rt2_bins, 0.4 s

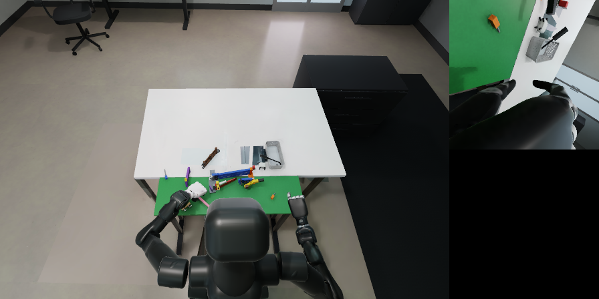R 341 -324 158, 82 -6 -57, 56 32 77, 24, tips 2 91 166, 2 134 185, -10 96 122, -27 101 119, -48 106 117. L 404 145 35, 0 0 -100, 71 -71 0, 27, tips -4 101 164, -3 148 172, 7 110 114, 24 113 115, 42 111 114. Camera -88 40 1249, 56 -3 -83, -4 -100 1

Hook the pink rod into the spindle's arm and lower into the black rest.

0 112 97 139 162 132 127 174 128 128 128 128 128 128 128 128 128 128 128 128 128 128 128 127 129 126 129 128 128 190 128 128 128 128 128 128 128 128 128 128 128 128 128 128 128
